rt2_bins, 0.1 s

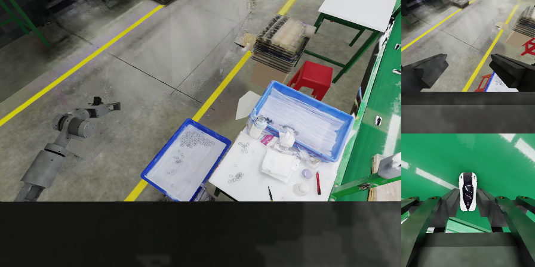R 169 -757 -15, 0 1 -100, -99 13 0, 29. L 695 455 301, 73 -4 -68, -2 -100 3, 74. Base. Camera 107 1 1079, 47 0 -88, 0 -100 0

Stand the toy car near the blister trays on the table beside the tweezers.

0 133 125 132 127 126 127 174 128 128 128 128 128 128 1 128 128 128
